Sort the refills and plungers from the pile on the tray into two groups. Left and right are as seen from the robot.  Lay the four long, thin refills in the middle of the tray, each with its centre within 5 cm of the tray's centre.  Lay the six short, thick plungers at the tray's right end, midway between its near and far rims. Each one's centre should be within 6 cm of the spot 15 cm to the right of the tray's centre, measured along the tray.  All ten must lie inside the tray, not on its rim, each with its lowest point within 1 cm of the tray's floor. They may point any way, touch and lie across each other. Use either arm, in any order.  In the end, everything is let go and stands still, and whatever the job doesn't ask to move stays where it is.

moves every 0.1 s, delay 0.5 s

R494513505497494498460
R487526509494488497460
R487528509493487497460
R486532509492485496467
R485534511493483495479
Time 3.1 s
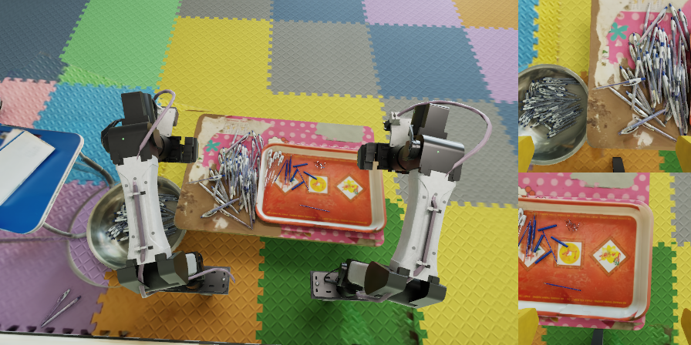C563 R583669344502587548600501496094 L446669351504588548600499493094

R486529508494485495494
R486532508492484495500
R485533510493483494500
R487530509493485495500
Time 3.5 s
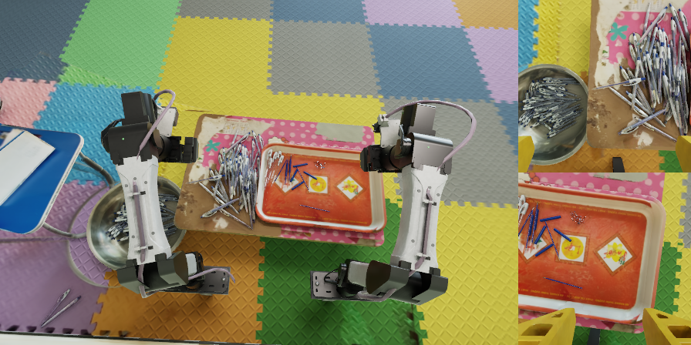C563 R579676347498590543600499506028 L446669351504588548600499493094

R486533508492484495500
R485534510493482495500
R487530507493484495500
R486533507492483495500
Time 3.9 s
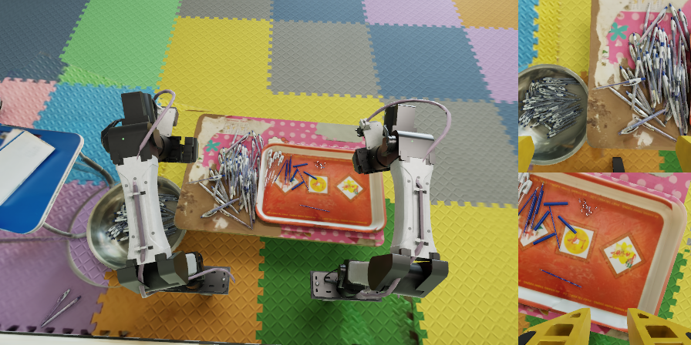C563 R574686351495593537597496523023 L446669351504588548600499493094

R485534509493482495500
R486530507493485495500
R486533506492484495500
R485534509493482495500
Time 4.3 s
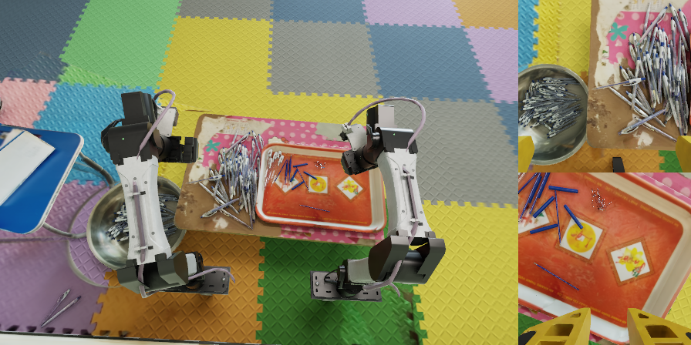C563 R570696354493596528592496538023 L446669351504588548600499493094

R487531507493484495500
R486534506492483495500
R485534508492482495500
R487530507493484496500
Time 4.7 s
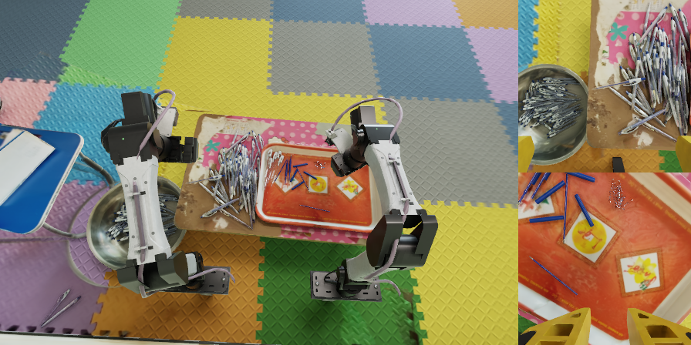C563 R565705357493598520585495552023 L446669351504588548600499493094

R486531509493483495500
R486528513495482495500
R486524513496484496500
R488521513498488497500
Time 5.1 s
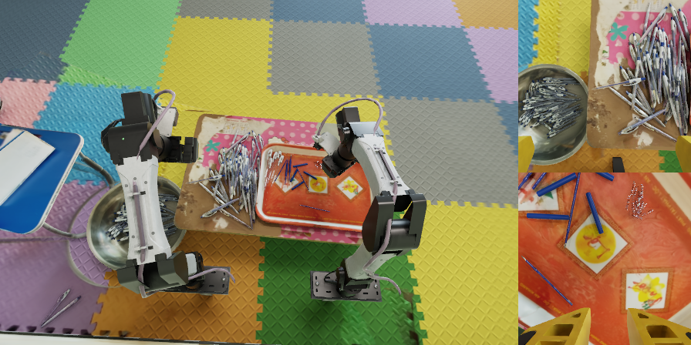C563 R561716361495599511576497565023 L446669351504588548600499493094

R490516513501491498500
R491514513501493499500
R492513509500494499500
R492511509500495499500
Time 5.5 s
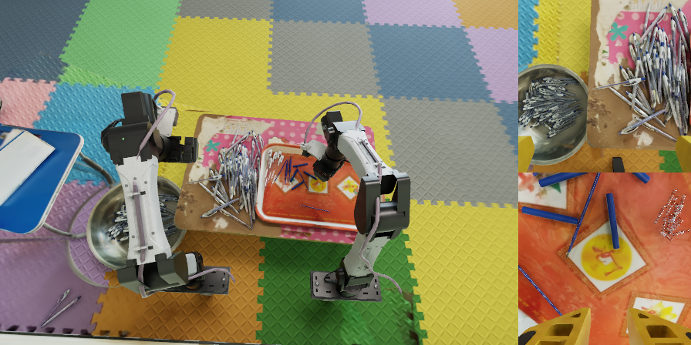C563 R556727362498600500564502577023 L446669351504588548600499493094

R492509509501496499500
R493507509501496499500
R494506508501496499500
R494507508501496499500
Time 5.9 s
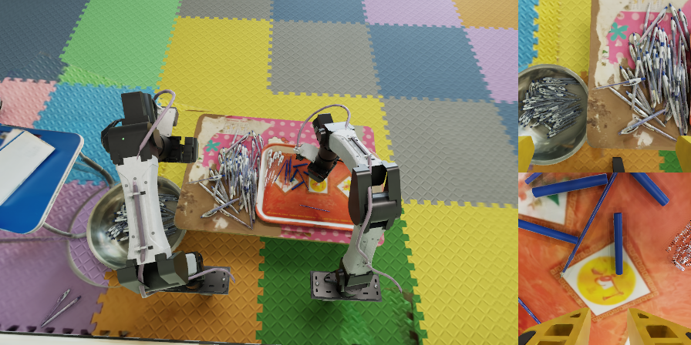C563 R554733364499600499559502580023 L446669351504588548600499493094

R494507508501496500500
R494505507501497500500
R495502506
R496500506
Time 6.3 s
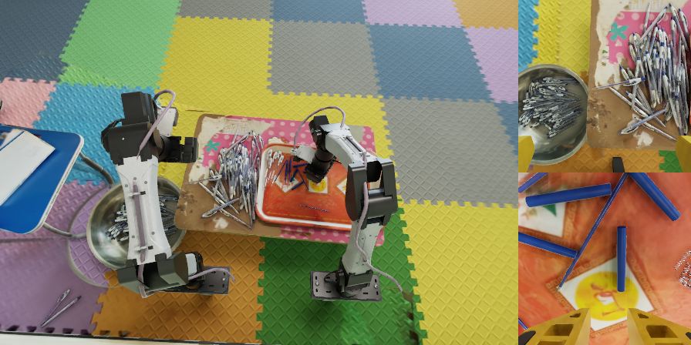C563 R553736365499600498558502582023 L446669351504588548600499493094

R496499506
R496499506
R497500504
R498500502
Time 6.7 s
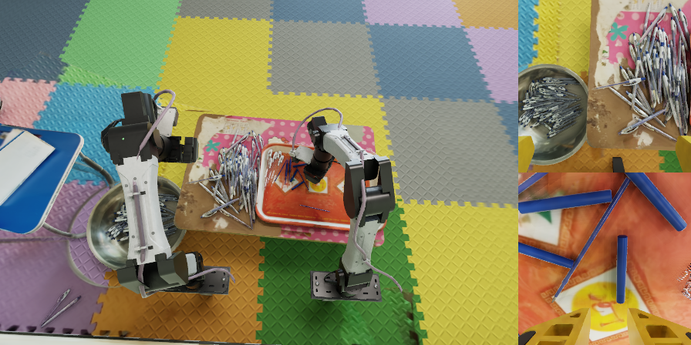C563 R553738366500600497557503582023 L446669351504588548600499493094

hold
hold
hold
hold
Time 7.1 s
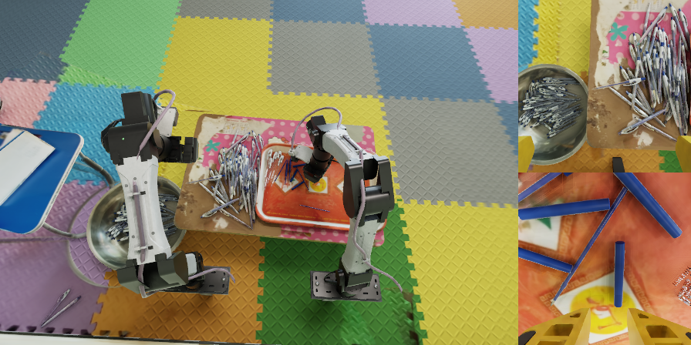C563 R552738367499600498556502583023 L446669351504588548600499493094

hold
R500506502
R499511503499500499500
R499513503
R499511502
R500511503
R500514504
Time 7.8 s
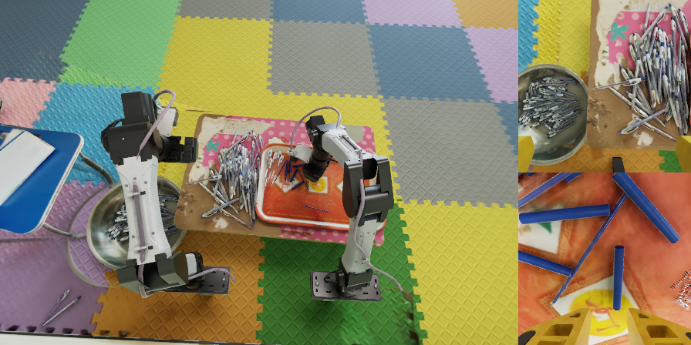C563 R551738368500600499555501583023 L446669351504588548600499493094

R500516500498501500500
R501516496496501500500
R502513494496501499478
R502513495496501499478
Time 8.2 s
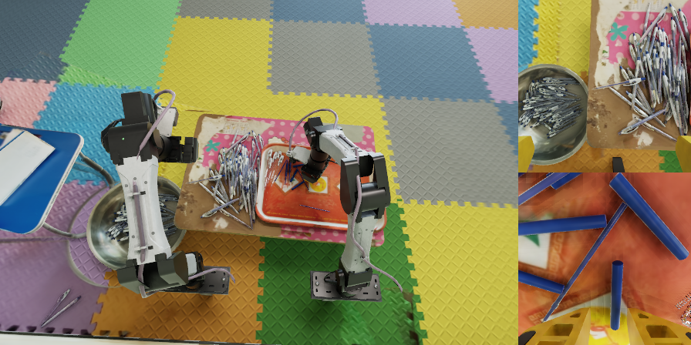C563 R551743369500600498555502584023 L446669351504588548600499493094

R501512491495501500494
R501512491495501500495
R501512491495501500495
R501512491495501500495
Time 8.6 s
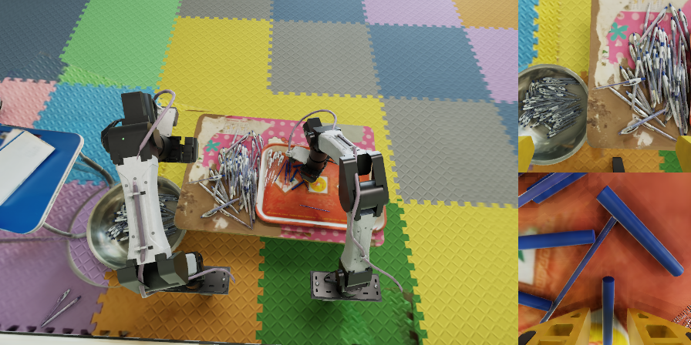C563 R551744371501600500555500584006 L446669351504588548600499493094

R502493488496501500495
R503474484498501501495
R512465476
R520458473503501502495
R517467478504501502495
R514483485
R508496489
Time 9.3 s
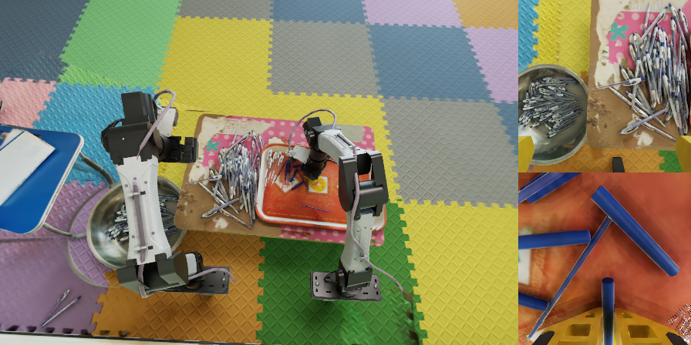C563 R551744368502600495555503584006 L446669351504588548600499493094

R506499489
R506497491
R506497491
R505495494
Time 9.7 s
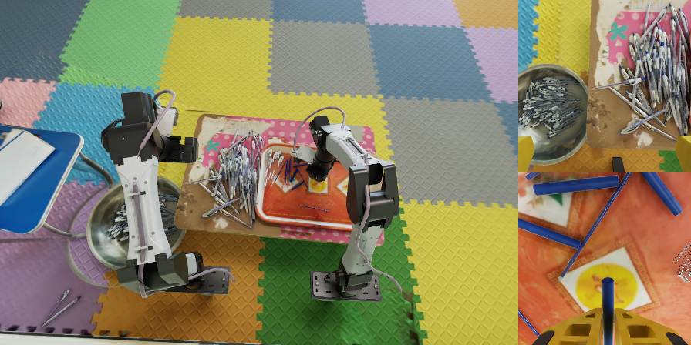C563 R554734364501600500554500584006 L446669351504588548600499493094

R502495498
R500497499
hold
hold
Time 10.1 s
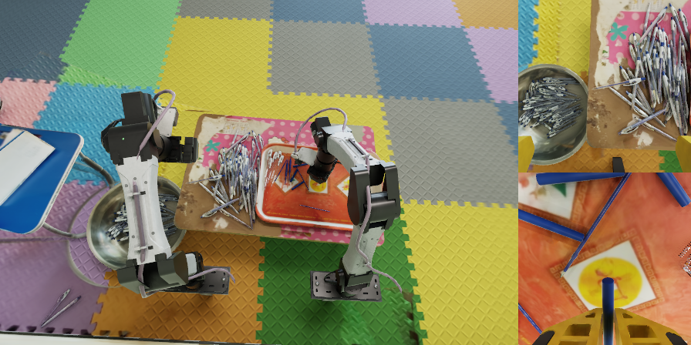C563 R555735362501600498554501584006 L446669351504588548600499493094

hold
hold
hold
R511500496499508500495
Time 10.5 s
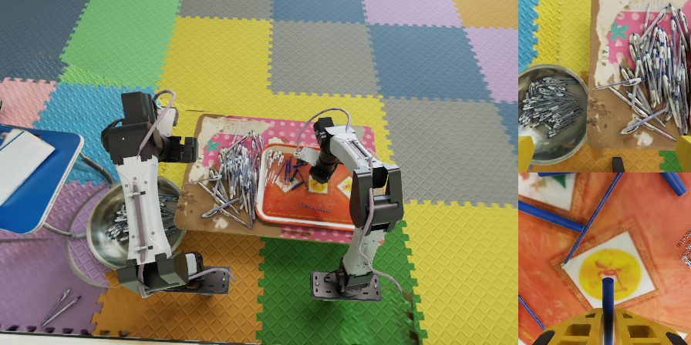C563 R556733362500600499555501584006 L446669351504588548600499493094

R522500492499517500495
R530499490500524499495
R531499490501527499495
R530499491501528499495
R531500492501528499495
R531500493501529499495
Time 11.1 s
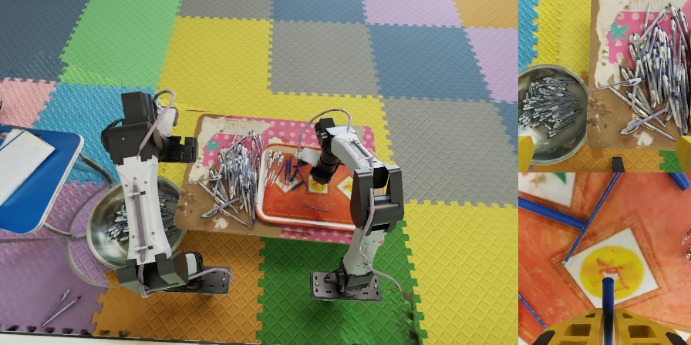C563 R559734360500600498559502580006 L446669351504588548600499493094

R531500492501529499495
R531500493502529499495
R531500493502529499495
R531504493501529499495
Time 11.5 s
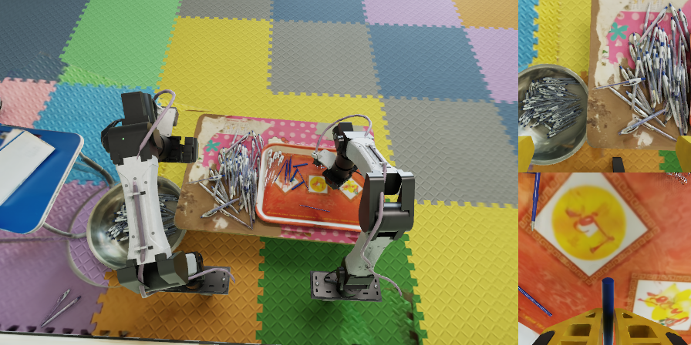C563 R570733355499600497579503561006 L446669351504588548600499493094

R530508492501529499495
R530510492501528499495
R528510492501526499495
R520507496501520499495
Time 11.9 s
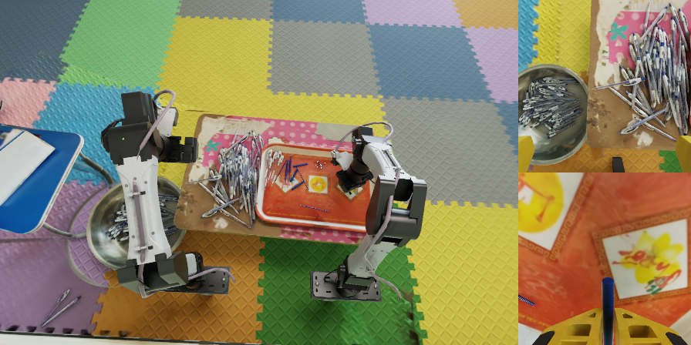C563 R581733352499600497594502535006 L446669351504588548600499493094

R513509498500514499495
R509512500500509499495
R508515499500507499495
R507516498499506500495
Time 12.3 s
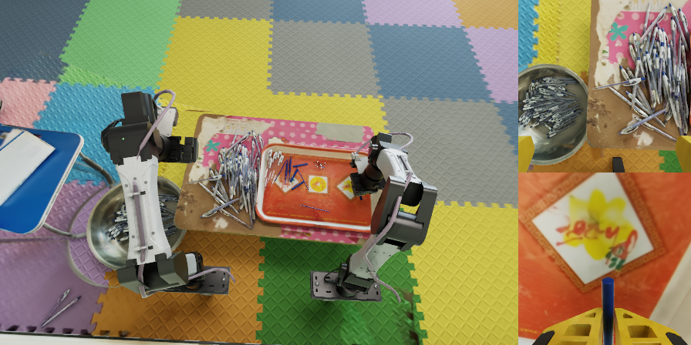C563 R591736348499600498600501507006 L446669351504588548600499493094

R505516498498505500495
R505516498498505500495
R504517498497504500495
R504518497497504501495
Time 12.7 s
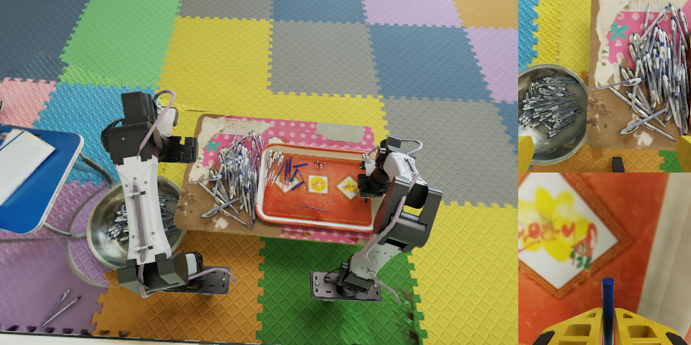C563 R595738348499600500600501496006 L446669351504588548600499493094

R504517497497504501495
R502514497497503500495
R501512498497502500495
R500511499497502500495
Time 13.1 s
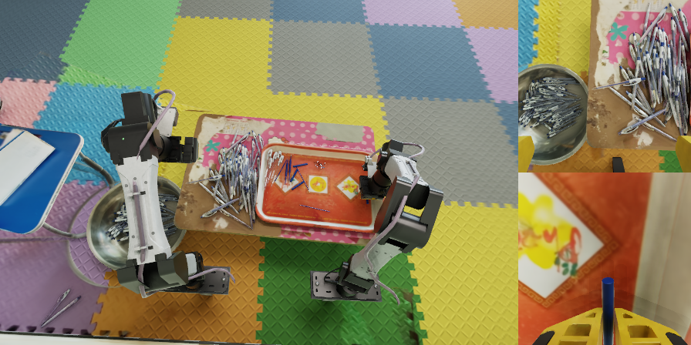C563 R596740347500600502600500493006 L446669351504588548600499493094

R500511500497502500495
R500510500497502500495
R500510499497502500495
R501507500
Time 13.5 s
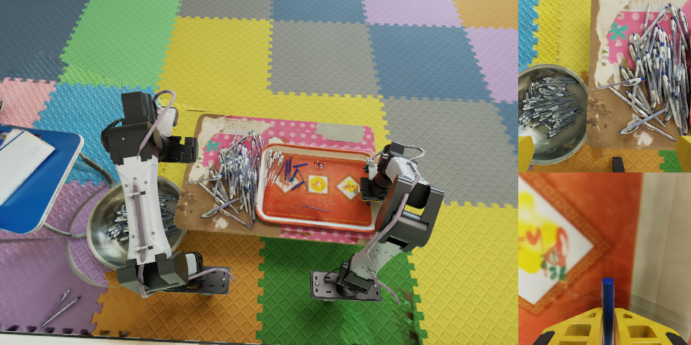C563 R597742347500600502600500491006 L446669351504588548600499493094

R501504501
R501502501
hold
hold
hold
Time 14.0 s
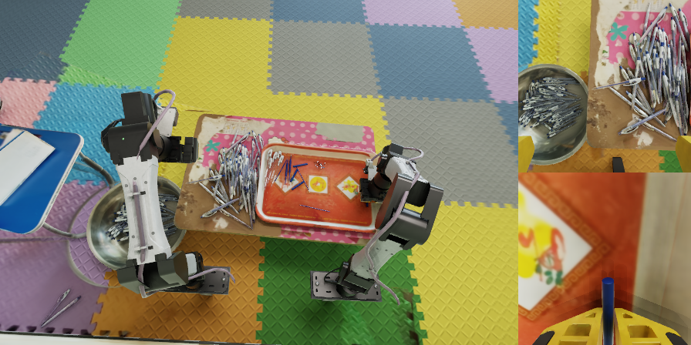C563 R597744346499600499599501489006 L446669351504588548600499493094

R501499501500500500514
R501499501500500500508
R497477502500497499505
R494456503500494499500
R482459513503492499500
R470469525508489498500
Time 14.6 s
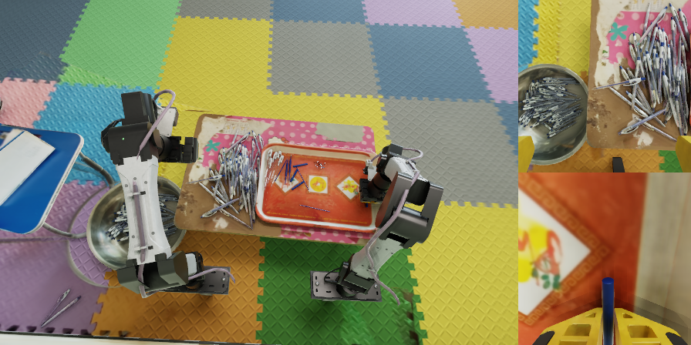C563 R597744346498600499599502489008 L446669351504588548600499494094

R460482523506488499500
R469487514504492500500
R470488515503493500500
R467489516503493500500
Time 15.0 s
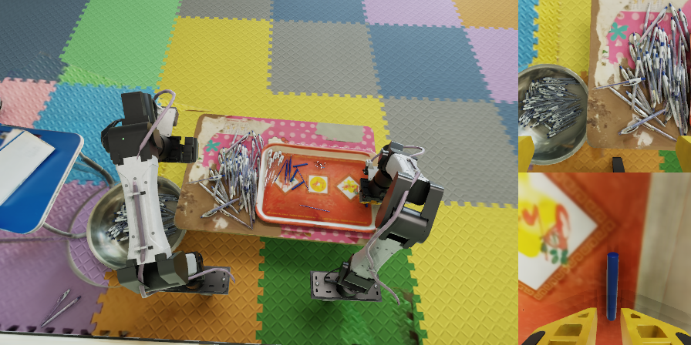C563 R595738345498600494600502491014 L446669351504588548600499494094

R459490519503491501500
R469494513502494501500
R469496512501494501500
R465496514501493501500
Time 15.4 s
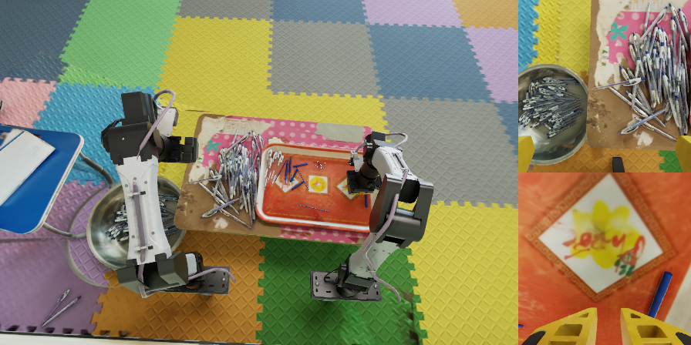C563 R584736351499600497600501503014 L446669351504588548600499494094

R458495517501490501500
R468495513500493501500
R468495512500493501500
R465495514501493501500
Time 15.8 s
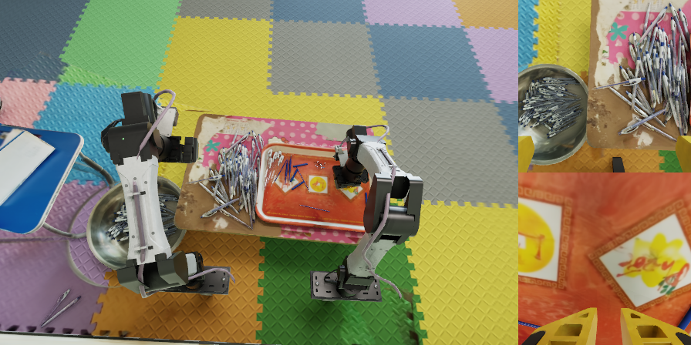C563 R574734355500600499599500512014 L446669351504588548600499494094

R460495515501491501500
R467496511501493501500
R474501508501494501500
R479504506500495501500
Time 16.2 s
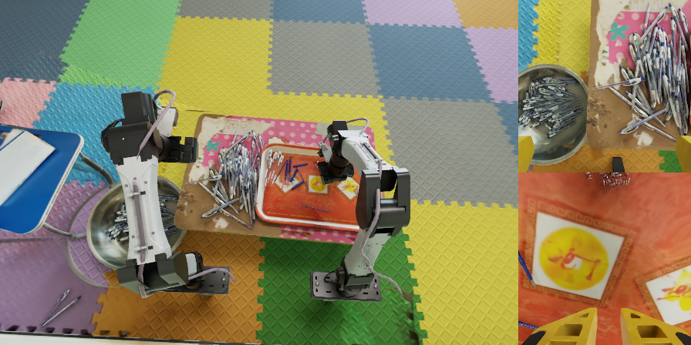C563 R563734360500600498598500521014 L446669351504588548600499494094

R480505505500495501500
R482504506501495501500
R484502506502496502500
R486500506502496502500
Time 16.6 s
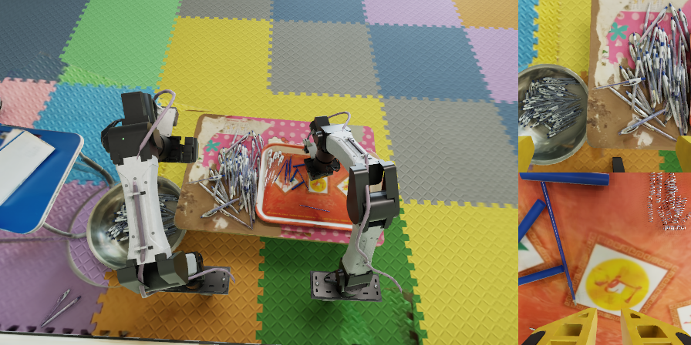C563 R552735364500600499595500530014 L446669351504588548600499494094

R486500506501496501500
R486500506501496501500
R486501505501496501500
R488500504501497502500
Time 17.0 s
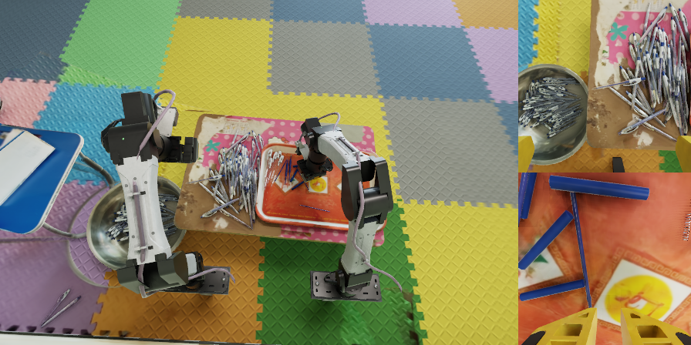C563 R548738364501600497594500534014 L446669351504588548600499494094

R490498505502497502500
R492496504502498502500
R492496504
R493496503
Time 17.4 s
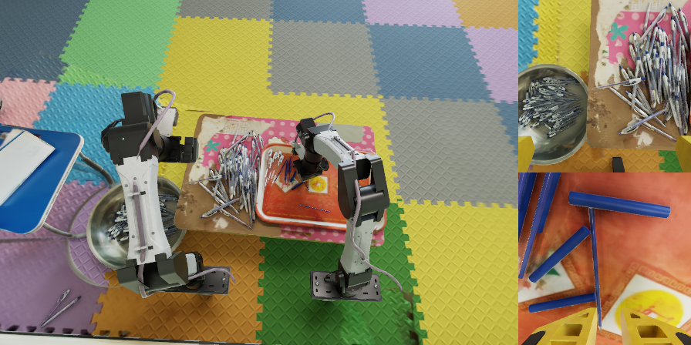C563 R545740365501600497593500537014 L446669351504588548600499494094

R493496503
R493496503
R494496503
R496497502
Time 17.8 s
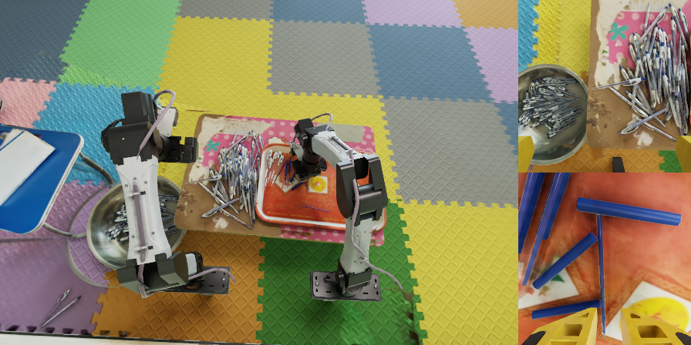C563 R545740366501600498593500537014 L446669351504588548600499494094

R498498501
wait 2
R498505501
R497511502499499500500
R497517502
